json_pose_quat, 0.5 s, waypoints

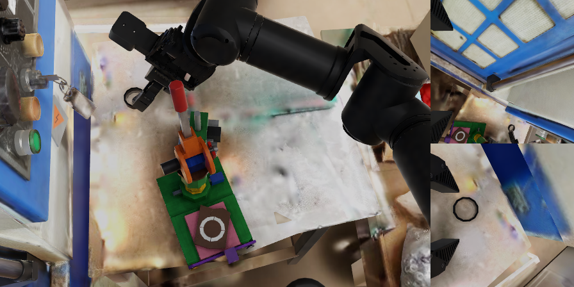R 628 -227 64, 41 16 -90, 34 -94 -1, 69. L 265 234 528, 54 -9 -84, -16 -99 0, 108. Camera 169 35 1039, 26 -26 -93, -71 -71 0
{"right": {"position": [0.628, -0.227, 0.064], "rotation": [0.044, -0.961, -0.165, -0.220], "gripper": 0.069}, "left": {"position": [0.265, 0.234, 0.528], "rotation": [0.024, 0.956, -0.077, 0.282], "gripper": 0.108}}

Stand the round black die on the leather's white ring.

{"right": {"position": [0.637, -0.209, 0.059], "rotation": [0.038, -0.961, -0.167, -0.216], "gripper": 0.067}}
